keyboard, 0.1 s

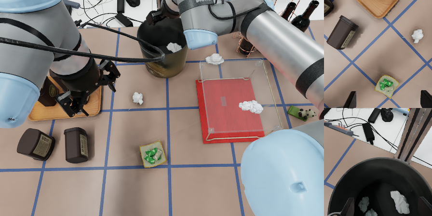R -13 549 617, -25 83 50, 90 0 44, 87. L -176 468 239, 0 100 0, 69 0 73, 87. Camera 804, -3 91 42, 100 4 0

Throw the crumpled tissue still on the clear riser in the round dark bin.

R> x1
